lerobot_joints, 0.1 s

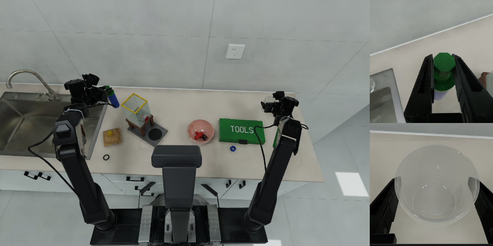R joints -24 133 -93 -20 24 -9, 585 -511 105, 88 3 -48, 3 -100 -1, 70. L joints 13 111 -90 -4 -34 15, 543 363 266, 85 -34 -40, -39 -92 -3, 20. Camera -95 -14 981, 52 -1 -85, 0 -100 1
{"right_j1.pos": -23.8, "right_j2.pos": 133.1, "right_j3.pos": -93.3, "right_j4.pos": -19.6, "right_j5.pos": 23.6, "right_j6.pos": -9.1, "right_grip.pos": 66, "left_j1.pos": 13.2, "left_j2.pos": 111.4, "left_j3.pos": -90.0, "left_j4.pos": -4.4, "left_j5.pos": -33.8, "left_j6.pos": 14.7, "left_grip.pos": 19}

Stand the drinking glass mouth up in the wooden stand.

{"right_j1.pos": -23.8, "right_j2.pos": 133.1, "right_j3.pos": -93.3, "right_j4.pos": -19.6, "right_j5.pos": 23.6, "right_j6.pos": -9.1, "right_grip.pos": 27, "left_j1.pos": 14.8, "left_j2.pos": 114.5, "left_j3.pos": -89.3, "left_j4.pos": -5.6, "left_j5.pos": -36.6, "left_j6.pos": 16.6, "left_grip.pos": 0}
